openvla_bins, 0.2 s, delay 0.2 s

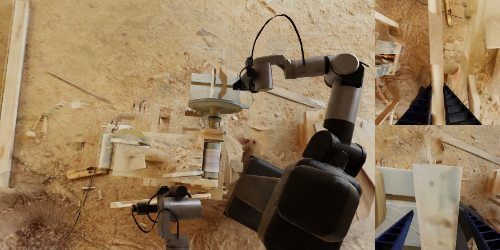R 285 -177 1242, -1 -1 100, 100 -4 1, 87. L -109 307 1031, -34 19 92, -9 -98 17, 20. Camera 1172, 0 -16 -99

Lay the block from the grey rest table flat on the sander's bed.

128 128 128 128 128 126 112 128 128 128 128 128 128 0
